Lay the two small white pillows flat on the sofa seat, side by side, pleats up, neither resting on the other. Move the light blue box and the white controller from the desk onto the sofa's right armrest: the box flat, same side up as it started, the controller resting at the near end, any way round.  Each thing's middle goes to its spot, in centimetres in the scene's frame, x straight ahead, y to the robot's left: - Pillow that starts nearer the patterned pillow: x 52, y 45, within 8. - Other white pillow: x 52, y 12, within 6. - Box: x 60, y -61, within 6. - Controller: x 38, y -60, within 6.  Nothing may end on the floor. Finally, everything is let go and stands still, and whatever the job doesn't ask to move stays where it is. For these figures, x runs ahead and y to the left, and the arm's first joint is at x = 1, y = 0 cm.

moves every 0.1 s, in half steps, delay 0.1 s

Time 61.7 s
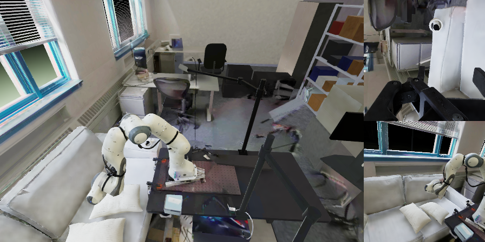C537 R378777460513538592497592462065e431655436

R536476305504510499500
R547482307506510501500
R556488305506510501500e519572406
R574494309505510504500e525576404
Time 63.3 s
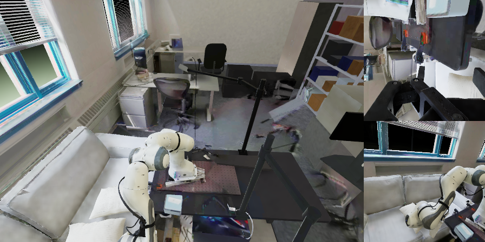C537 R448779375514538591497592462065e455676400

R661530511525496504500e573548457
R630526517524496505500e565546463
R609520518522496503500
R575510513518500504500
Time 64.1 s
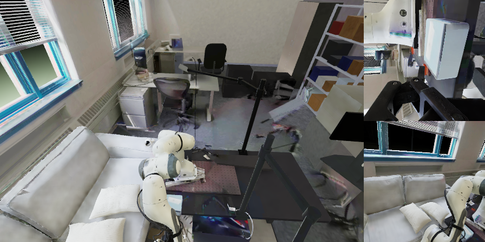C537 R478786376507527596501596473065e467684392

R517492500506506505500
R518494501506506505500
R518494504506506505500
R514496502506504505500
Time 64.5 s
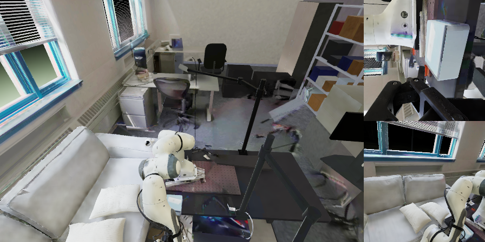C537 R479785376508526596500597474065e467685392

R508500501505502504500
hold
hold
hold
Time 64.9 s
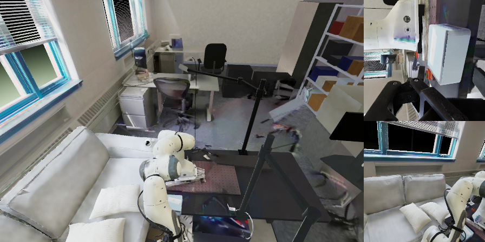C537 R480785377509524597498597477065e468686392

hold
hold
hold
hold
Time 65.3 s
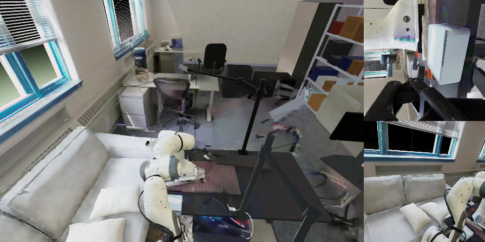C537 R480785376509523597498597477065e469687391

hold
R506506508504500499500
R512512513507500500500
R528530527516500498500
R541544537522498499500
R545552543524498499500
R544554545524498499500
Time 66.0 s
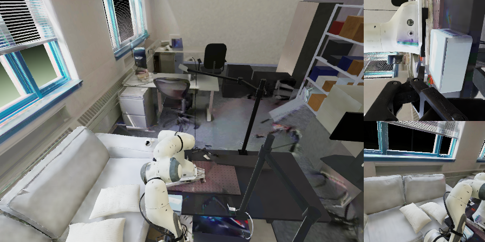C537 R484788380509516598499599484065e470691390

R531540542520500500500
R519526536513500500500
R510512533508500501500
R505502534506502501500
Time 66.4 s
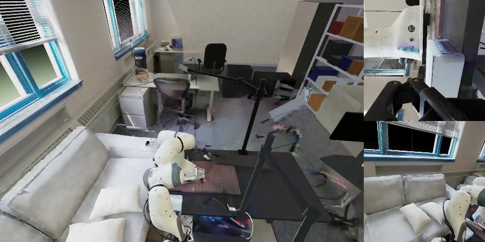C537 R489794388508506599500600494065e472699389

R504496535
R503496538503500500500
R502496529500500500460
R501496522498502501460
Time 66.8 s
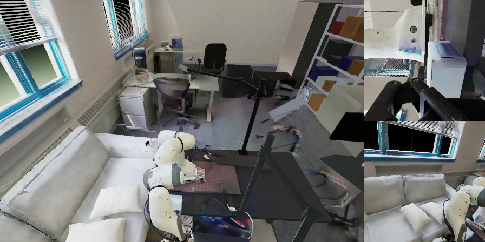C537 R489795391508502600500600498064e472700389

R500496513496502501460
R500498510496502501460
R502498509496502501460
R500500510496502501460
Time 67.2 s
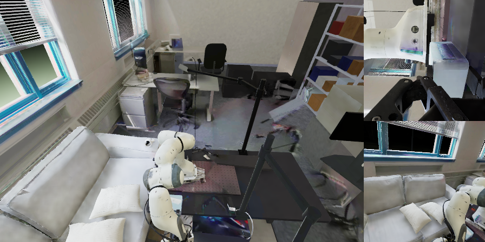C537 R490794392508501600500600499045e471699389

R502500509496502501460
R502500509
R502502509
R502502506
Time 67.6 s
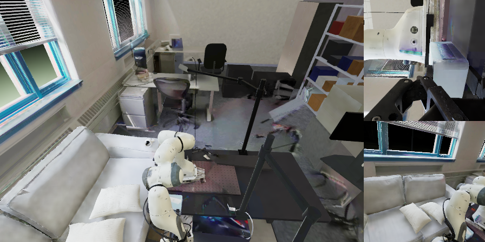C537 R489794393509503600500600497045e471697389

R504502505
R503502500
R503504500
R503504500
R503504500
R503504500
R501504502
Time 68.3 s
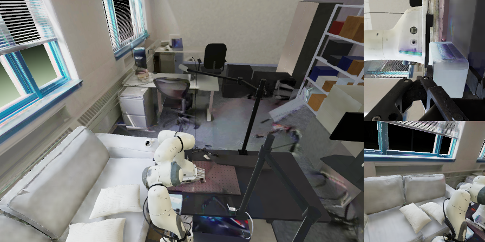C537 R490794393509503600500600497045e470696389

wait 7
R496488501
R492474503
R487448502
R480422503
R478414504
R475410504
R478422501
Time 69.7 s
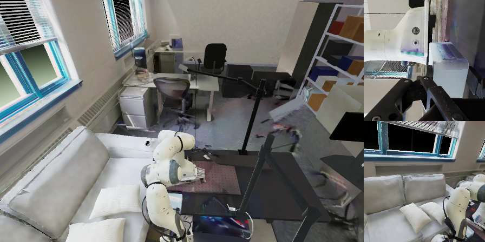C537 R489791393510504599500600496045e469693390

R483436500
R486448501
R487454500
R487456500
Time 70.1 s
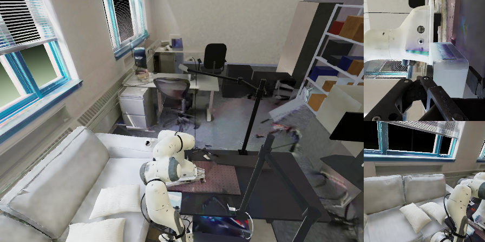C537 R488787394510505599500600495045e468689391

R488458497
R489466496
R493478498
R496492501
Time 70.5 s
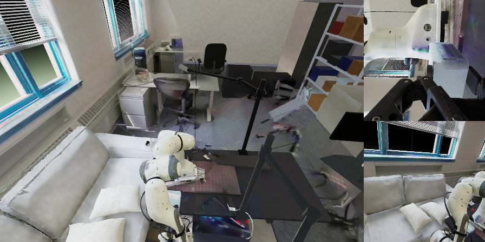C537 R487782393509504600499600497045e468686392

hold
R500506503
R500506500
R500506497
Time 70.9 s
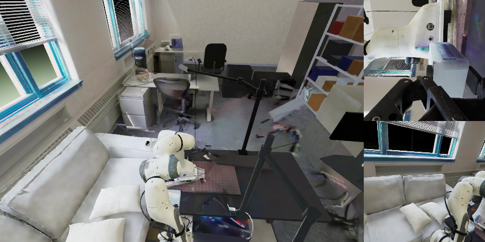C537 R487781394509503600499600497045e468685392

R500506497
R502506496
R502506496
R502506496
R502506496
R502504496
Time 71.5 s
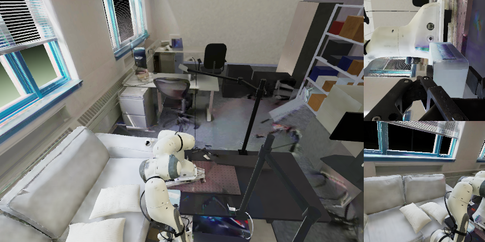C537 R486781394509502600500600498045e468686392

R501504494
R501502494
R502502496
hold
